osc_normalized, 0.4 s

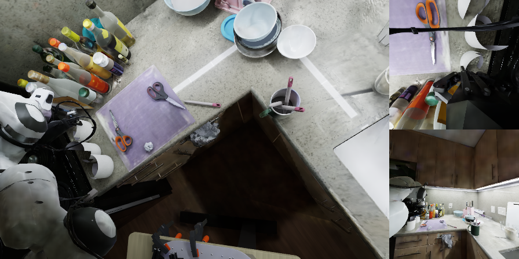R 590 510 85, 0 0 -100, -56 83 0, 4. Camera 450 -201 852, 14 26 -96, 3 -97 -26

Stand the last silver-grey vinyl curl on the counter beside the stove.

[0.000, 0.000, 0.000, 0.000, 0.000, 0.000, 1.00]
